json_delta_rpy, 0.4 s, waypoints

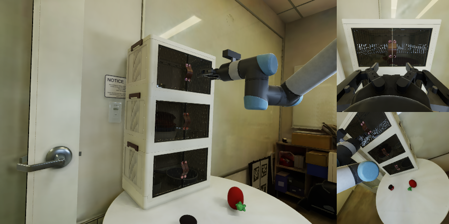R 712 -6 640, 100 2 0, 2 -100 0, 85. Camera 148 578 471, 83 -56 -1, -56 -83 4

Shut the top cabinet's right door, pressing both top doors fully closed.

{"done": true}
